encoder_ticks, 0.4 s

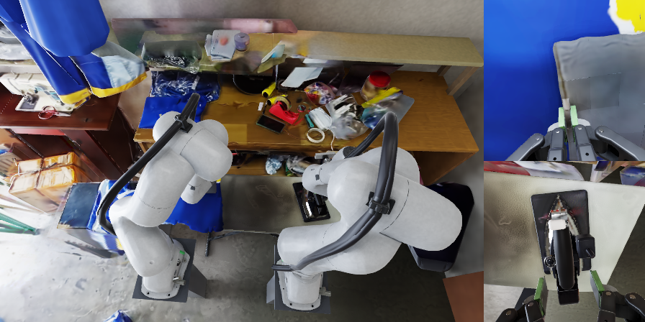R joints 2 -13 -25 -172 -9 165 -28, 313 -371 71, 8 2 -100, 25 -97 0, 59. L joints -49 35 22 -148 -91 167 -36, 335 210 -87, 0 -1 -100, 99 12 -1, 9. Camera -190 -46 1113, 52 3 -86, 7 -100 0
2072,1905,1763,87,1951,3926,1733,59,1488,2446,2297,370,1010,3951,1642,9

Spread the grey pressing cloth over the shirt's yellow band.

2082,1918,1757,88,1963,3939,1725,59,1490,2448,2295,372,999,3954,1652,35
